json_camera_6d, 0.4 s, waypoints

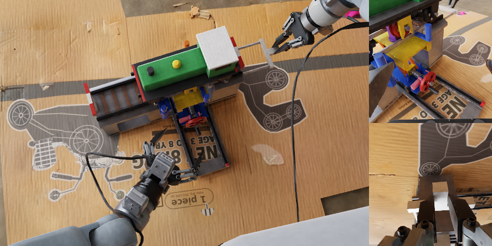R 245 -197 1150, -47 37 80, 30 92 -25, 16. L 2 39 1028, 49 -68 54, 85 51 -14, 101. Camera 1206, 0 -27 -96
{"right": {"position": [0.245, -0.197, 1.150], "rotation": [0.831, -0.122, 0.543, 0.300, 0.920, -0.253], "gripper": 0.016}, "left": {"position": [0.002, 0.039, 1.028], "rotation": [0.182, -0.527, -0.830, 0.850, 0.509, -0.136], "gripper": 0.101}}

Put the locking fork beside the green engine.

{"right": {"position": [0.234, -0.194, 1.148], "rotation": [0.833, -0.125, 0.539, 0.301, 0.920, -0.252], "gripper": 0.000}, "left": {"position": [0.002, 0.039, 1.028], "rotation": [0.183, -0.527, -0.830, 0.849, 0.510, -0.136], "gripper": 0.101}}
